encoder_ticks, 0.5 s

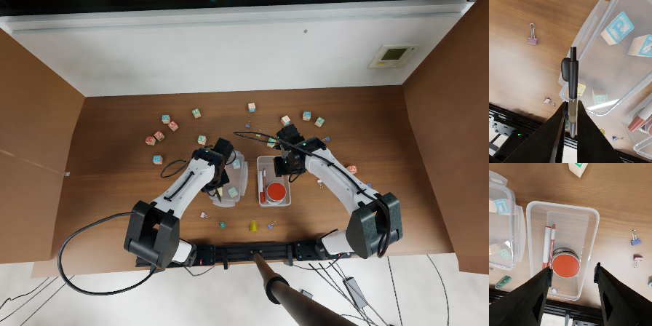R joints 22 92 68 -57 -4 19, 285 -120 128, 10 13 -99, 9 -99 -12, 54. L joints -27 93 63 -63 -6 -47, 248 144 106, 0 11 -99, 35 -93 -11, 11. Camera 15 41 918, 36 -2 -93, -5 -100 0
2300,3095,2816,1398,2004,2259,54,1745,3104,2768,1328,1976,1517,11

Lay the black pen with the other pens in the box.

2151,3103,2846,1363,1993,1973,55,1600,3213,2920,1275,1948,1437,0
